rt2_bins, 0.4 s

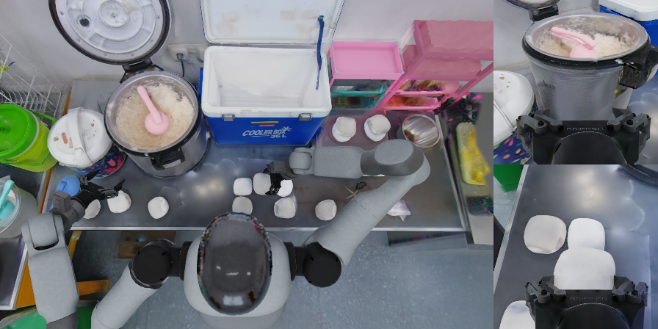R 333 -103 68, -3 42 -91, 100 9 0, 91. L 303 472 286, 77 -29 -57, -37 -93 -2, 102. Camera -12 -14 1308, 33 -1 -94, 1 -100 1

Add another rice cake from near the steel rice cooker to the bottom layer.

0 128 127 120 128 128 128 38 128 128 128 128 128 128 0
